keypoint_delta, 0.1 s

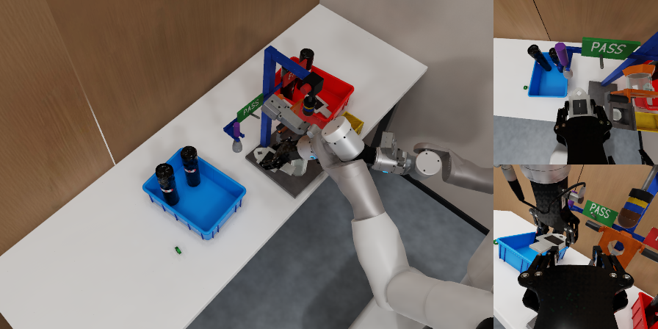R 183 959 676, -98 -2 21, 20 -35 91, 47. L 62 986 668, -54 76 35, 55 0 84, 55. Camera 1183, 0 84 55, 100 0 0

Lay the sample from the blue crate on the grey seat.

R487527461498477522518490530 L499499500478501465524501533
